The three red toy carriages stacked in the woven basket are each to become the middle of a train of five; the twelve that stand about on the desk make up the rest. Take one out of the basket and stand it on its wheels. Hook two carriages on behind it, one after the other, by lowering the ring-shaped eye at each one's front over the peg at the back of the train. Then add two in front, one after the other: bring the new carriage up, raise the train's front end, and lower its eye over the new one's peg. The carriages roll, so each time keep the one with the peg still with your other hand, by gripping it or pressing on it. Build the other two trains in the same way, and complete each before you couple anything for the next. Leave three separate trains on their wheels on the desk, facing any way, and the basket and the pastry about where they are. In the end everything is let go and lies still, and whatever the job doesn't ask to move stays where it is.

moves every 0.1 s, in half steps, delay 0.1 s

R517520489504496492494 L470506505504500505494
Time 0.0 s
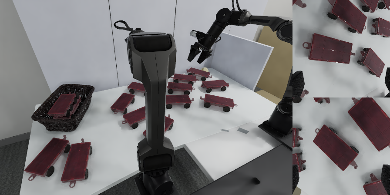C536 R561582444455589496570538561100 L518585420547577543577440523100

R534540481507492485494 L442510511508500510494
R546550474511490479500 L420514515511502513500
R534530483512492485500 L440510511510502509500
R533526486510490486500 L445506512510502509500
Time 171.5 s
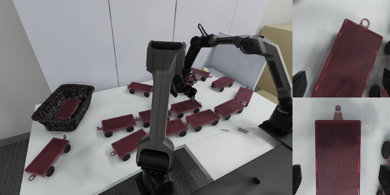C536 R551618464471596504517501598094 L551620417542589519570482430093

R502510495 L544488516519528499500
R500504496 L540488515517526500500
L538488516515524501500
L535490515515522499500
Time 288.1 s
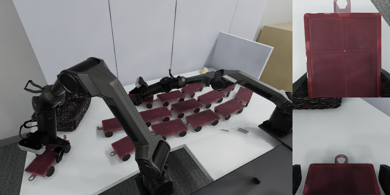C536 R473632431410543506508502600094 L406635339484595474403490523074

R501506497 L502432499500500500489
R501504497 L500410500
R501504497499496498469 L497398503
R501504497499498498469 L498398505
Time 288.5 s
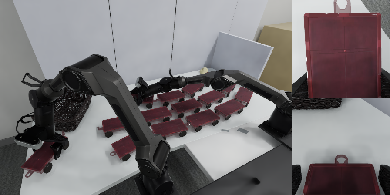C536 R473632431410544506508502600087 L406627338484595473403491523074

R499502498499498498482 L502398506
R499502498500498500489 L501420504
R499502498500498500489 L503424518503510503490
R499502498500498500489 L504422535504518505490
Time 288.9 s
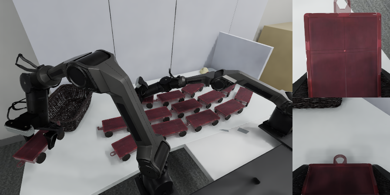C536 R473632431410544506507502600075 L406614339484595473403490523074

L504412545505524507490
L503428537505518507490
L504432535505518509490
L504434535506520511490
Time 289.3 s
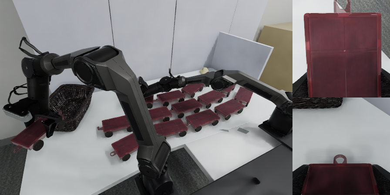C536 R473632431410544505507502600075 L406604345478595476407486533074

L505428541507524512490
L504424545507524512490
L508436555506528511490
L508450563503530508490
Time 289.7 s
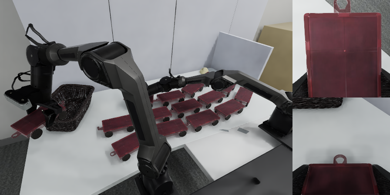C536 R473632431410544505507502600075 L407595351470594482413480544074

L510466569501534504490
L512474572501534502490
L512480572499534503490
L513486574498534501490
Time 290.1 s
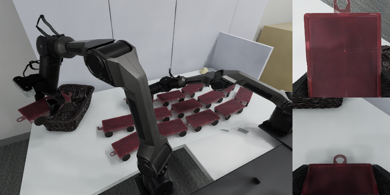C536 R473632431410544505507502600075 L408591362464593488423478559074

L514490574498534501490
L514490572498534501490
L516490571500534500490
L516490573500534500490
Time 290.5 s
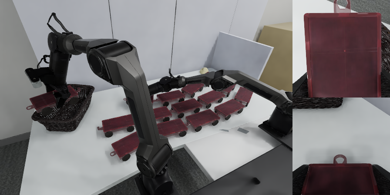C536 R473632431410544505507502600075 L411591374462592493435479573074

L519488574501534502490
L519488574499532503490
L519488574501532502490
L519488574501534502490
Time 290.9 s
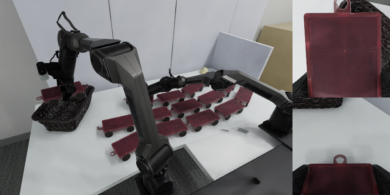C536 R473632431410544505507502600075 L414591385462592499450480584074

L522488571501534502490
L524488570501534502490
L525488572501534504490
L525486572501534504490
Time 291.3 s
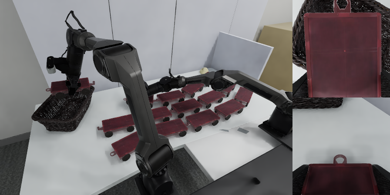C536 R473632431410544505507502600075 L417591397461592505466481592074

L525486572501534504490
L525486572504534505490
L526486571504534505490
L526484571504534505490
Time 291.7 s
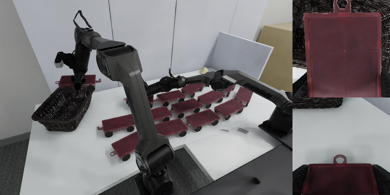C536 R473632431410544505507502600075 L421592408462592511484482597074

L528482575506534504490
L528482575507534506490
L531484572507536506490
L531484572507536506490
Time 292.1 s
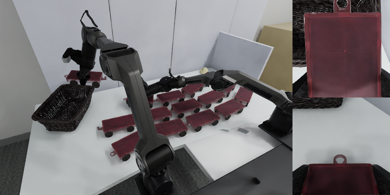C536 R473632431410544505507502600075 L426592419463591518502481598074

L532482574507536506490
L532480576509534507490
L533488573507534506490
L534496568507532506490
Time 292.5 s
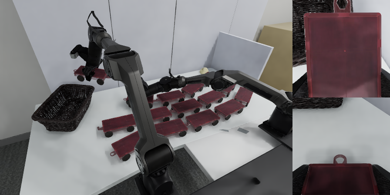C536 R473632431410544505507502600075 L431592430465590526521481596074

L532518563503530503490
L529536560501528502490
L529546560500528500490
L521530545502520499490
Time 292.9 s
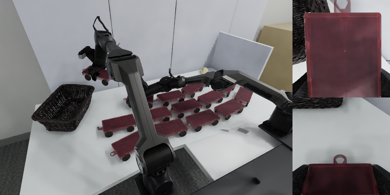C536 R473632431410544505507502600075 L436599438469591529536483592074

L520530544502520499490
L519534546503520501490
L523544551503522501490
L520530542503518501490
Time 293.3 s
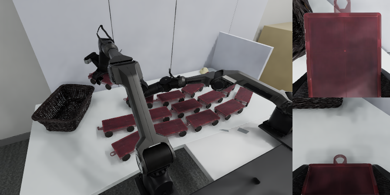C536 R473632431410544505507502600075 L439609444473592529545486588074

L513536529502512499490
L505542519501506497490
L499548515501502497490
L499540515501502497490
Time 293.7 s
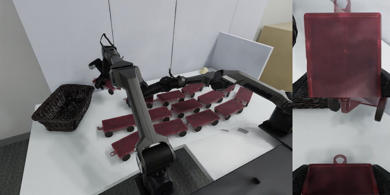C536 R473632431410544505507502600075 L442619447476593527550488586074

L499532513501502497490
L499522513
L499510513504500499490
L499506513
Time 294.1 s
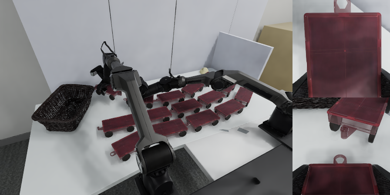C536 R473632431410544505507502600075 L442628447477595524550491586074

L499504513
L500500511
L500498511
L500500511
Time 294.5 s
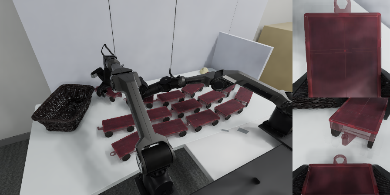C536 R473632431410544505507502600075 L442632447478595523550491586074

L500502511504500499490
L500500511
L500494511
L499486509
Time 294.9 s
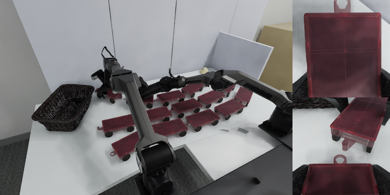C536 R473632431410544505507502600075 L442635447478595523550491586074

L499480509
L501480508
L501482508
L501482508
L500484506
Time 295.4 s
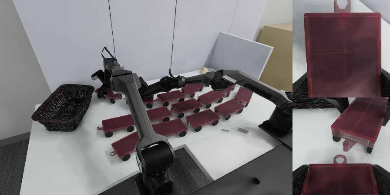C536 R473632431410544505507502600075 L442635448478595523550490586074

L500488504
L498492501
L498494501
hold
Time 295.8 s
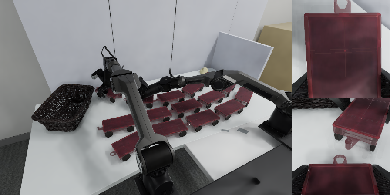C536 R473632431410544505507502600075 L442633449478594525550489586074

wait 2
R502486499 L495504498
R502472499 L490508497
R502462499 L492508496
R500450500 L496506500
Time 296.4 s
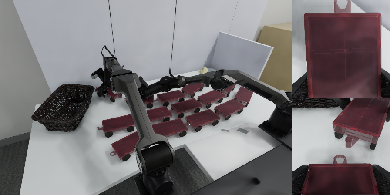C536 R473632431411545505507502600075 L442633449478594525550489586074

R498448501 L495508498
R497446503 L495508498
R495446504505500507490 L496508500
R493446505505500507490 L496508500
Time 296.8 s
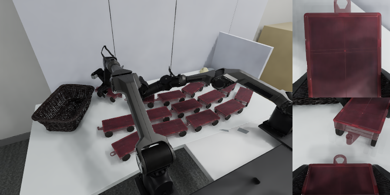C536 R474632431412548504507504600075 L442633449478594525550489586074

R491446505505500509490 L506504498
R491446505505500509490 L516504496
R491446505505500509490 L521502492
R491446505505502509490 L521496492
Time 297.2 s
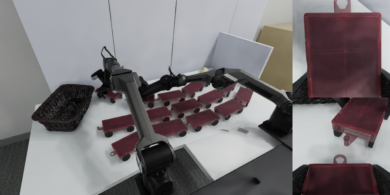C536 R475632431412548504506504600075 L442634447479595524550490586074

R491450505505502509490 L518494497
R493464505505502507490 L519494499
R495486504 L520496497
R497502503 L518496497
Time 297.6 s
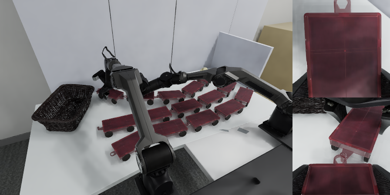C536 R474626431411545504506503600075 L445634446479595524550489586074

R498508501 L513496500
R498510501 L507496502
R500512500 L505496502
R500512500 L505496502
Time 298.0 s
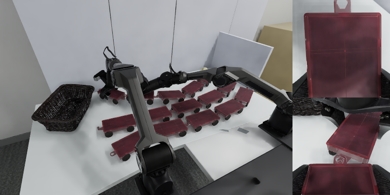C536 R473625431411544505506502600075 L446634445479595525550488586074

R500512500 L505496502
R500514500 L503496503
R500514500
R500512500
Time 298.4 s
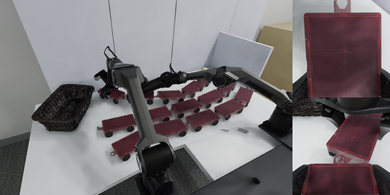C536 R473625431410544505506502600075 L447634445479595525550489586074

R499510498
R499504498
hold
hold
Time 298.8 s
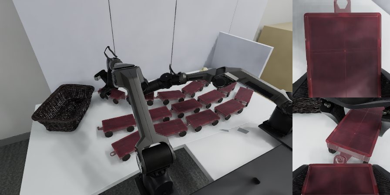C536 R473627431411545505507502600075 L447634445479594525550489586074

hold
R496500500
R493504498500498500490
R493504498
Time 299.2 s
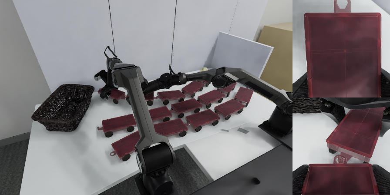C536 R473627431411545505507502600075 L447634445479594525550489586074

R497504497
R500502494
R500500494
R500500494
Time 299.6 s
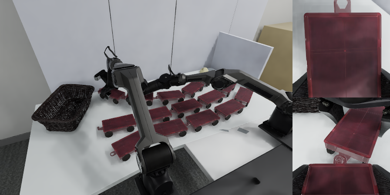C536 R473628432411545506507501600075 L447634446479594525550489586074

R500500494
hold
R499500498
R501504502
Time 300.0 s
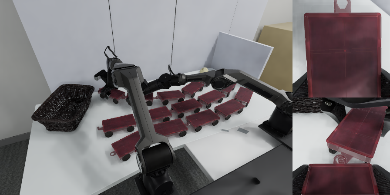C536 R472628431411545505506501600075 L447634446478594525550489586074

R501508502
R501514504500502500490 L502506499
R501518504 L500510500
R501520504 L500514500
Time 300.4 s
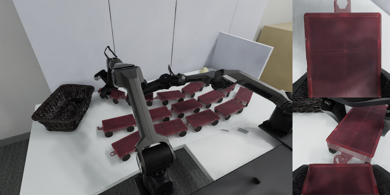C536 R472628431411545505506502600075 L447634446478594525550489586074

R502522506 L502516499
R502524506 L502514499
R502522506 L502514499
R500516506 L500512500
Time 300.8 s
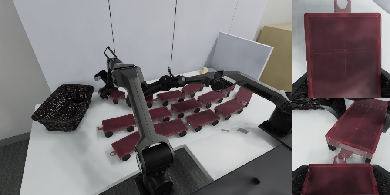C536 R472631431411545504506502600075 L447634445478594525550489586074

R502512506 L500510500
R502512506 L502510499
R502510506 L502508499
R502510506 L502508499
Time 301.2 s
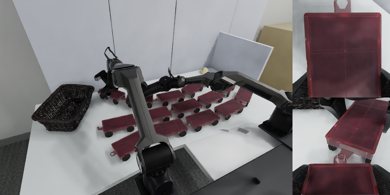C536 R472632431410544504506502600075 L447635446478594525550489586074

R502508506 L500506500
R502508506 L502504499
R501508504 L502504499
R501506504
R501506504
R503506503
R503506501
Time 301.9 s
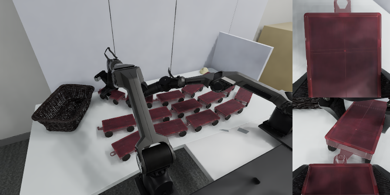C536 R472632432410544505507502600075 L447635446478594525550489586074

R503506501
R503506501
R503506501
R503504501
R503504501
R502504499
R502504499
R502504499
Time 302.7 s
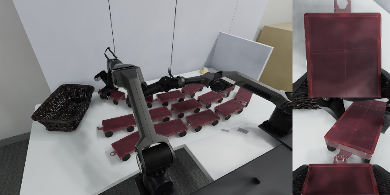C536 R472632432410544505507502600075 L447635446478594525550489586074

hold
hold
hold
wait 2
R499500498500500500514 L499498498500502500521
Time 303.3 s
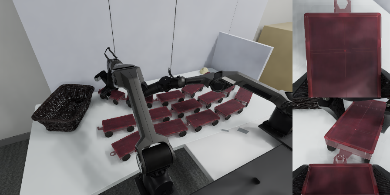C536 R472632432410544505507502600075 L447635446478594525550489586074

R499498498500500500513 L499496498500502500521
R502452499500500500509 L497450492500500500513
R502406499 L493404488
R500386500 L493386486
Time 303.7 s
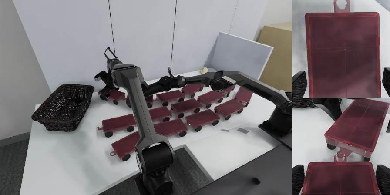C536 R473631432411546506507502600086 L447634445478595524550490586093

R496376500 L490384489
R495408498 L491424493
R494440496 L493460492
R493460494 L493480492
